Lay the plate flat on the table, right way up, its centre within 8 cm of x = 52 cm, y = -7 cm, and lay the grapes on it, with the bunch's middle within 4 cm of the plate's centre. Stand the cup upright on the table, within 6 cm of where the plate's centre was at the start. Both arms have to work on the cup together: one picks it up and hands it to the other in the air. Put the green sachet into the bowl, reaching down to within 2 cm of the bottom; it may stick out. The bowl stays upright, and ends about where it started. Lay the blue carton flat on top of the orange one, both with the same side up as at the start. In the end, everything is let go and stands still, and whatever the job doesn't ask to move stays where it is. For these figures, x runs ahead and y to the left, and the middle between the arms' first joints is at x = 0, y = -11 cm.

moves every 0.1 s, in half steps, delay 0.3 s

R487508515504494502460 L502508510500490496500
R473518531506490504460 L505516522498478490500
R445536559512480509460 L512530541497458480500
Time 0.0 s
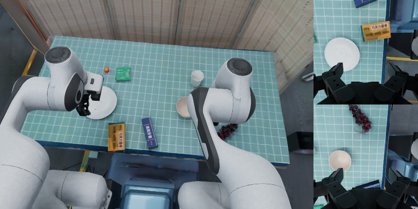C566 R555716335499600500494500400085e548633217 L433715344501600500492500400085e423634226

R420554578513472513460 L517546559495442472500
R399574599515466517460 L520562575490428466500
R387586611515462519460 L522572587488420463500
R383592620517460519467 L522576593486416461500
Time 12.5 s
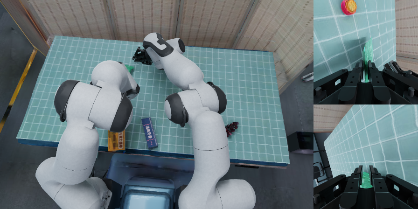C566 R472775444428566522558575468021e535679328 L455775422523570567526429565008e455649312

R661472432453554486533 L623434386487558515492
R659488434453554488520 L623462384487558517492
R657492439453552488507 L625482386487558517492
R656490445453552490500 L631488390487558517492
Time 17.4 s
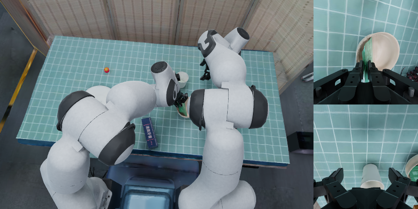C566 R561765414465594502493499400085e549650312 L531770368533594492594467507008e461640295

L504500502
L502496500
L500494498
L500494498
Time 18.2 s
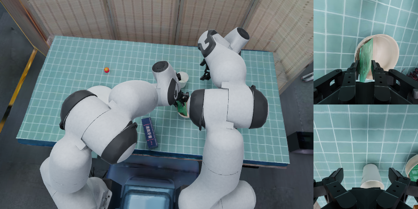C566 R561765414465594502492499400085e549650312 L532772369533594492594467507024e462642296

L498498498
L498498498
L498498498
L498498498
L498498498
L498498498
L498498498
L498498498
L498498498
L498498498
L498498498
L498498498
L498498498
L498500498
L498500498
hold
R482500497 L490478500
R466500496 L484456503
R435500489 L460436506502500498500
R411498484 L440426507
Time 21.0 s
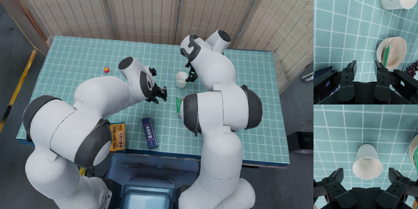C566 R541766412465594502495501400085e544647309 L503763370545589495589456511035e445632290

R500494496 L332508504511494477500
R500494496 L332508508511494477500
R500496496 L332510508511492477500
R500496496 L330512510509492478500
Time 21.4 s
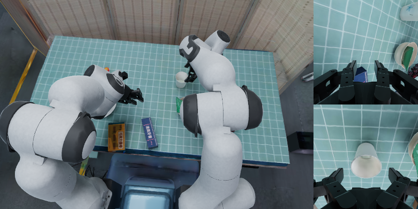C566 R540765411465594502494500400085e544647309 L475766371555584502583446514035e436630289

L328516512509492480500
L326524514509494482500
L323532518507494482500
R504502500 L319540523507496484500e457554608
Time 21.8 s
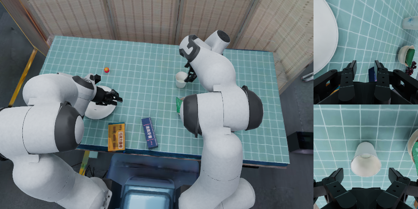C566 R540765411465594503492500400085e543646308 L449766370565575509574434515035e428630290

R504502500 L315546525505498486500e450566620
L313552523501500488500
L337564518499502488500
L358576513497504488500
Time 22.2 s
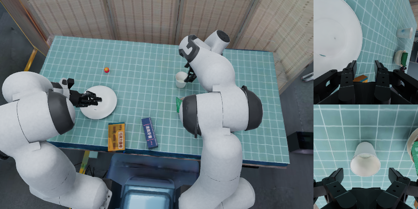C566 R540765410465594503492500400085e543646308 L423765371574565519563424515035e421633297

L404582508496508492500
L440586507496510498500
L472570509496510500500
L491548512496508502500
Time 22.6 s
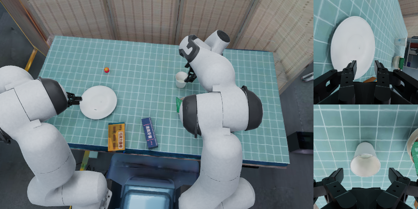C566 R540765410465594503492500400085e543646308 L397770372579557525554418515035e412642310

L497530512498506502500
L494520510
L492518508
L492520506
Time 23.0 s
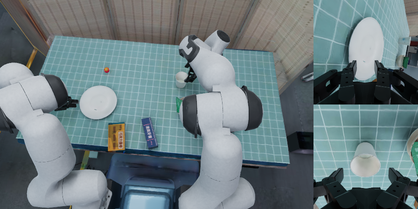C566 R540765410465594503492500400085e543646308 L395776372579557522554418515035e409648317

L492520504
L494520502
L496516500
L496508500
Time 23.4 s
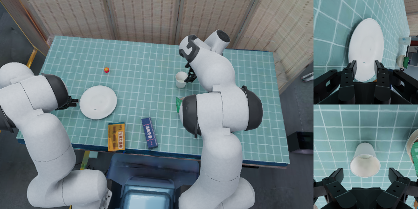C566 R540765410466594502492500400085e543646308 L394776373579557522555418515035e409648317

hold
L498496500
L500492500
L502494500
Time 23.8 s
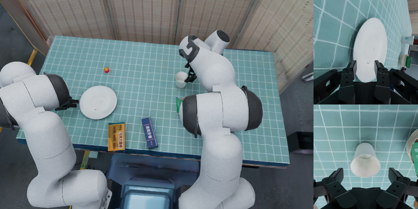C566 R540765410466594502492500400085e543646308 L394779373579558520556418515035e408650319

L504494500
L504494500
L502494500
L502494500
L502494500
L502494500
L502502500
L502510500
L504518500
L502526500
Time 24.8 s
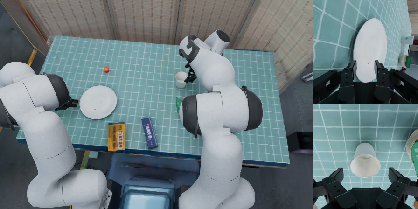C566 R540765410466594502492500400085e543646308 L393779374579557521556418514035e408650319

L500532498
L498538498
L498542498
L496544498
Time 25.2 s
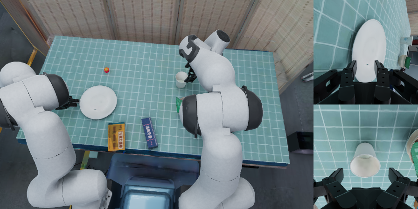C566 R540765410466594502492500400085e543646308 L394779374580557521555418514035e408650319

L494538500
L492532500
L490526502
L490524502
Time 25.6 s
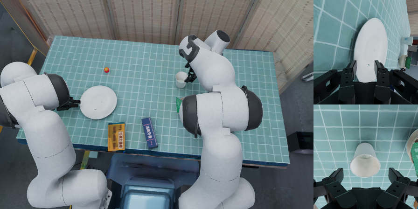C566 R540765410466594502492500400085e543646308 L395781374580556522554417514035e408652320

L490522502
L490522502
L492522502
L494518502
L498510500
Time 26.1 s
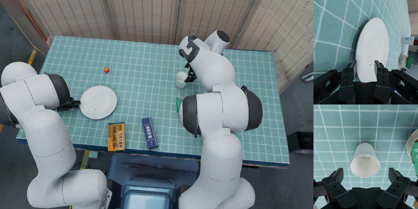C566 R540765410466594502492500400085e543646308 L395783374580556521554417514035e408653321

hold
hold
L500494500
L500494500
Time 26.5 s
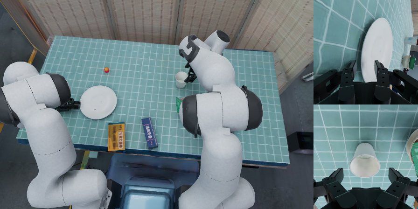C566 R540765410466594502492500400085e543646308 L394786374579557521556418515035e407655323

L500494500
L500494500
L500496500
L500496500
L500496500
L500496500
L508496502
L516496503
L522498505
L530498505
L532500502
L534500500
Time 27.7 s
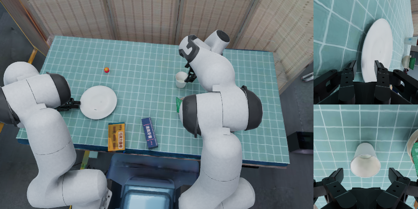C566 R540765411466594502492500400085e543646308 L394785375579557521555418514035e407655323

L528500497
L522498495
L516498493
L514498493
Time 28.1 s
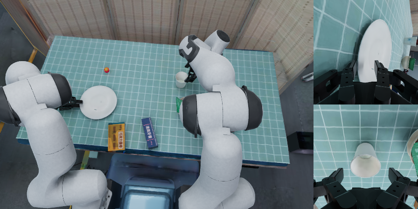C566 R540765411466594502492500400085e543646308 L397786376579557521555418513035e408654323

L518494495498500500464
L524490497498500500464
L522480497498500500466
L518472497498498500482
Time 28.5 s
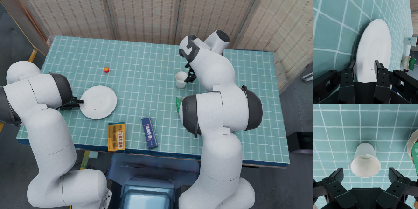C566 R540765411466594502492500400085e543646308 L398786376579557521555418513035e409654323

L512472495496498500494
L508474494494498500494
L506484492494498500495
L504492490492500502495
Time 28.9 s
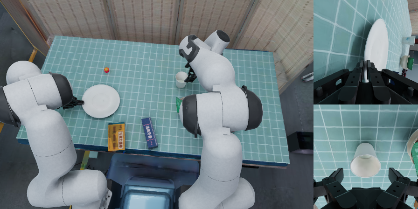C566 R540765411466594502492500400085e543646308 L400783377580556521555417512005e410652322

L503500488492500502495
L501502488492500502495
L501504488492500502495
L501504488492500502495
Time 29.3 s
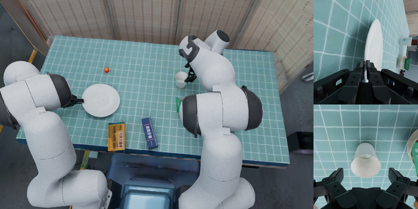C566 R540765411466594502492500400085e543646308 L401780377580556523554417512005e410650320

L501504488492502502495
L501504488494502502495
L502504490
L502504490
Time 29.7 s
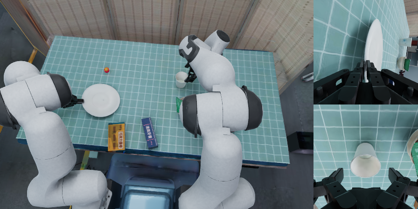C566 R540765411466594502492500400085e543646308 L401780377580556523554417513005e410650319

L500502494
L500502496
hold
hold
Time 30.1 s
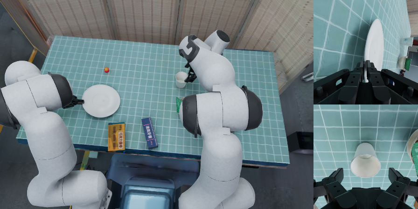C566 R540765411466594502492500400085e543646308 L401780376579557521555418515005e411650319

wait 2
L500478500
L500458502
L520424509500504500495
L543398516502506500495
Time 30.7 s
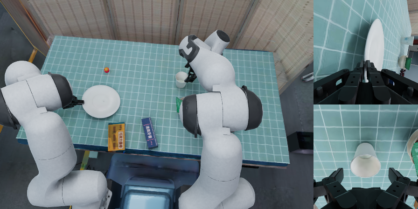C566 R540765411466594502492500400085e543646308 L401780376579557520555418515005e411649319

L590406532504516498495
L630424542504526498496
L656456547502532498496
L669480552502536498496
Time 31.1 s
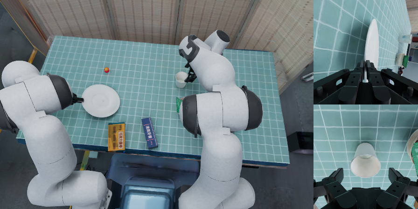C566 R540765411466594502492500400085e543646308 L403772377580558517557419514004e413645315

L667492554500536498496
L659494559500536498496
L649494563500532498496
L645498567500530498496
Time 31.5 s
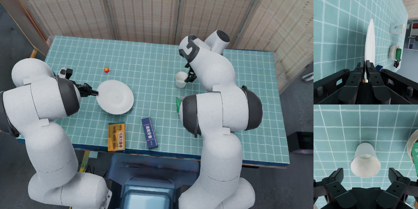C566 R540765411466594502492500400085e543646308 L427765382581558504558419503004e421641311

L627506564500528498496
L613514559500526496496e527546553
L578522548500522496496e516548551
L550528542500518496496
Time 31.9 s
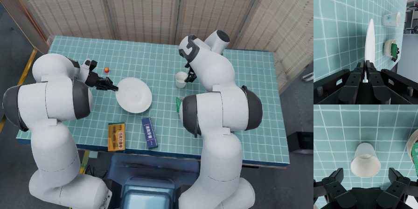C566 R540765411466594502492500400085e543646308 L451763388581558490558419493004e429642313

L520522533500510496496
L505512526500504494496
L499502522500502494496
L501496518500502492496
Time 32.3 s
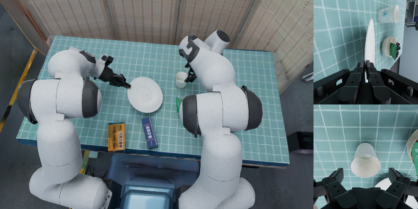C566 R540765411466594502492500400085e543646308 L465766392578559481558419486004e433647318

L501494518500500492496
L501494518500500492496
L503494514500500492496
L504498510500502494496
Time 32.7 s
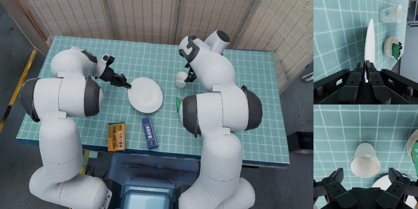C566 R540765411466594502492500400085e543646308 L465767393578560480558420486004e433648319

L504500506
L504500504
L504500500
hold
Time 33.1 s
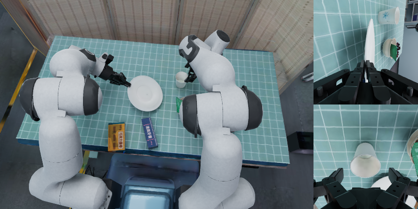C566 R540765411466594502492500400085e543646308 L464767395579558480556419486004e432649320

hold
hold
hold
hold
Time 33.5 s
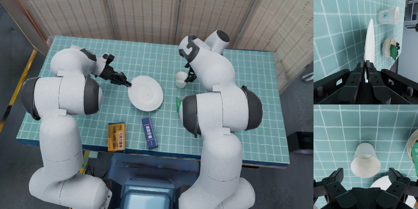C566 R540765411466594502492500400085e543646308 L465767396579557479556418486004e432650321

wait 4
L500512500
L502528500
L502546500
L502562502
L502574502
L502578506
L502570510
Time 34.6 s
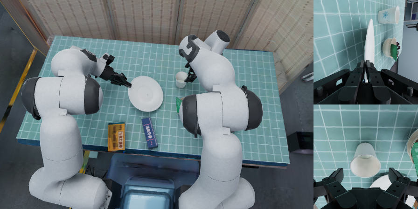C566 R540765411466594502492500400085e543646308 L465769395579557479555418485004e432651322

L503566514
L503560516
L503556516
L501546516
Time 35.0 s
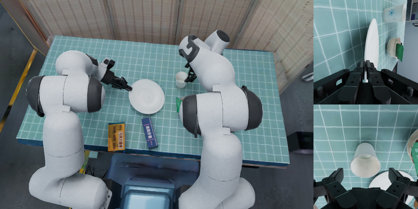C566 R540765411466594502492500400085e543646308 L465776394580556479554417486004e433655325

L501536514
L501530514500498504532
L501526514500498504531
L501526514500498504531
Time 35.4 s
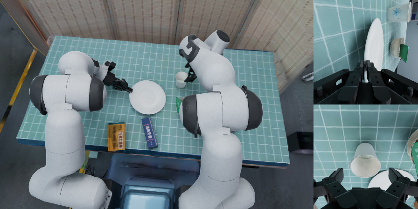C566 R540765411466594502492500400085e543646308 L465781394580556479554417486005e433658327

L501524514500498504520
L501518512500498502507
L500510508
L500502506
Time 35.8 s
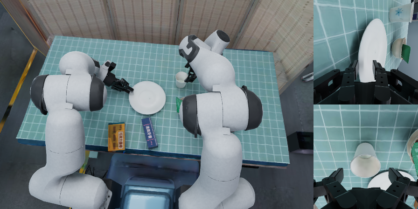C566 R540765411466594502492500400085e543646308 L465782395580557479555418486032e433658328

hold
L500494500
L500496498
L502496498
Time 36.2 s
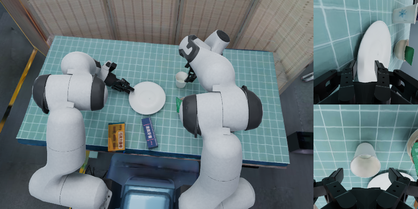C566 R540765411466594502492500400085e543646308 L466785396579557479555418486036e433660329

L502496496
L502496496
L500496496
L500496496
L500496496
L500496496
R494514502 L478488503
R488528503 L458478508
R484542503 L460468510518510495500
R482552505 L470462509536522492500
R482558507 L496456502559538487540
R484560511 L520456495573548487540
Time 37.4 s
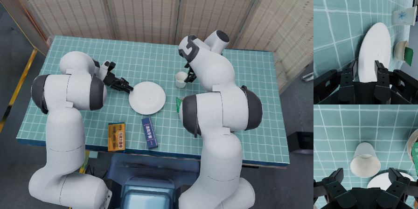C566 R540765410466594502493499400085e543646308 L463784397580557481555418486036e433660329

R485554513 L537456488583552484540
R485548515 L545458488587550484535
R489534517506502504500 L547458488589548482523
R493522516506502504500 L543458488589548482510
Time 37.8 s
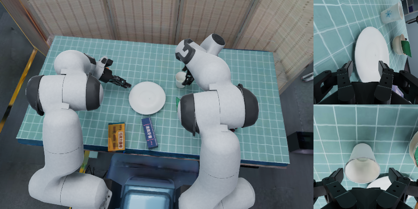C566 R537772409467594500493498400085e542649311 L463778400581557485546423455056e431657327

R495512516506502504500 L542458490589548482500
R497508516506502504500 L540458492589548482500
R497508516506502504500 L536462492581542484500
R495510514506502504500 L532466495573538487500
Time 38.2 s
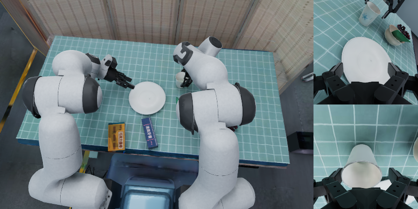C566 R536776409467594500493497400085e541651312 L471771400583555489523448417085e431652323

R497510512 L522476493558528489500
R498510508 L516482493546522492500
R500508506 L506490494530514495500
R500502504 L500496494518508497500
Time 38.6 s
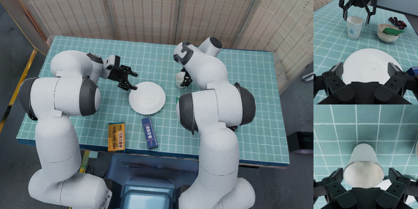C566 R536776410466594502492499400085e541651312 L477766399586551492500484401085e431649320

L498500496510504500500
L498500496508502500500
L498500496508502500500
L498500496508502500500
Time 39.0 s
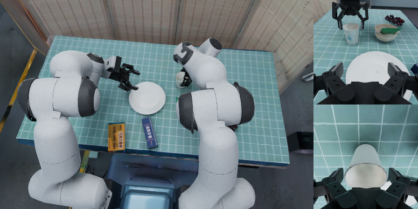C566 R536777411466594503492500400085e541652313 L479764399586550492493496400085e431648319

L498500494506502500500
R500498496 L498498496
R500498496
R500498496
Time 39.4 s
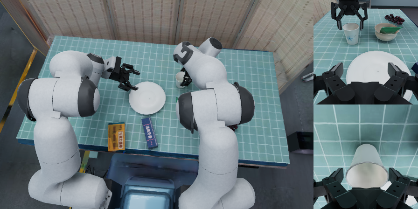C566 R536777412466594503492500400085e541652313 L478764399586550493493499400085e431648319

R500498496
R500498496
R500498496
R500498496
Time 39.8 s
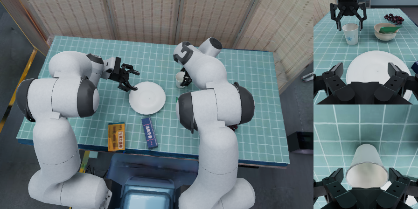C566 R536777412466594503492500400085e541652313 L478764399586550493492500400085e431647319

R500498496500500500460
R500498496500500500460
R500498496500500500460
R500498496500500500460
R500500496500500500460
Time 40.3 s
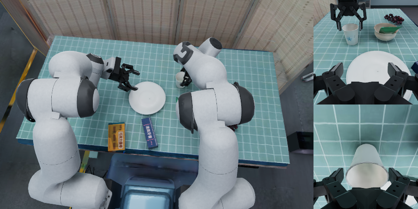C566 R536777412466594503492500400076e541652313 L478764399586550493492500400085e431647319

R500500496500500500460
R500500496500500500460
hold
hold
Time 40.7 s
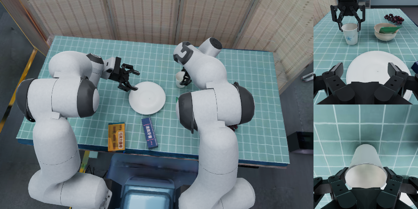C566 R536777411466594503492500400065e541652313 L478764399586550493492500400085e431647319

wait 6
R498478500
R496456498
R465434490
R437418475
R392432455
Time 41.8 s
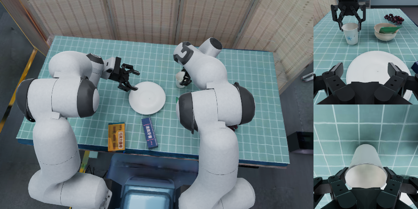C566 R536776411465594503492500400065e541651312 L478764399586550493492500400085e431647319

R363454440494500496490
R349480433494498492490
R351500435496500490490
R371510444496500490490
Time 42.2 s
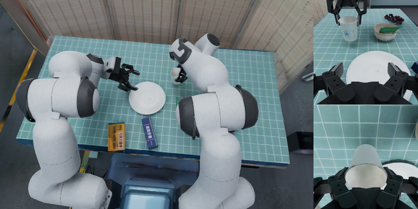C566 R525766410462593505492502400065e540646307 L478764399586550493492500400085e431647319

R394512453496500490490
R430510469498502490490
R457506480498502492490
R486504491498502492490
